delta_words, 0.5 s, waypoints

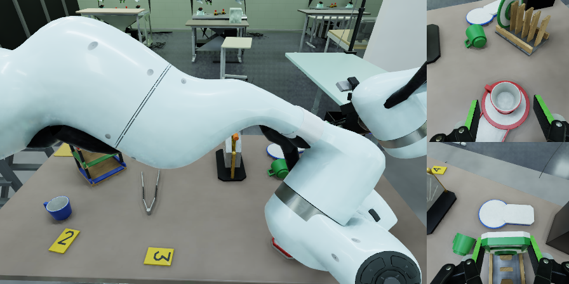R 348 399 652, -36 65 68, 89 0 46, 64. L 250 463 398, 18 58 79, 98 -1 -21, 76. Camera 563, 0 57 83, 100 -1 0

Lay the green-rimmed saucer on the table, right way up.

R left 1 up 58 near 1 tipnear 1 cw 1 close 40 L left 68 up 25 away 8 tipnear 5 tipleft 1 open 1
